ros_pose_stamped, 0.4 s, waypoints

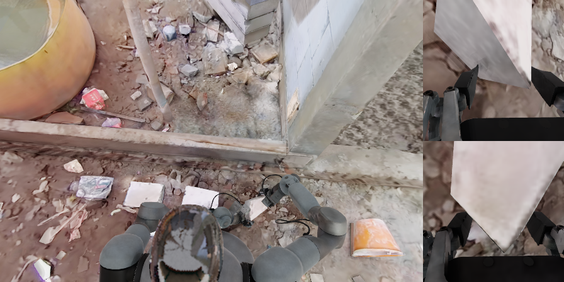R 372 -325 61, -9 28 -96, 64 75 16, 64. L 265 -253 61, 14 -56 -81, -66 -66 35, 67. Camera 44 -38 1574, 41 3 -91, 8 -100 1
right_pose: {position: {x: 0.3720, y: -0.3251, z: 0.0611}, orientation: {x: -0.334, y: -0.931, z: -0.120, w: 0.089}}
right_gripper: {position: 0.0642}
left_pose: {position: {x: 0.2646, y: -0.2531, z: 0.0612}, orientation: {x: 0.896, y: -0.322, z: 0.169, w: 0.254}}
left_gripper: {position: 0.0666}

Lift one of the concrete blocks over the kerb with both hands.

right_pose: {position: {x: 0.3720, y: -0.3251, z: 0.0610}, orientation: {x: -0.334, y: -0.931, z: -0.120, w: 0.089}}
right_gripper: {position: 0.0619}
left_pose: {position: {x: 0.2650, y: -0.2529, z: 0.0612}, orientation: {x: 0.896, y: -0.322, z: 0.169, w: 0.254}}
left_gripper: {position: 0.0651}
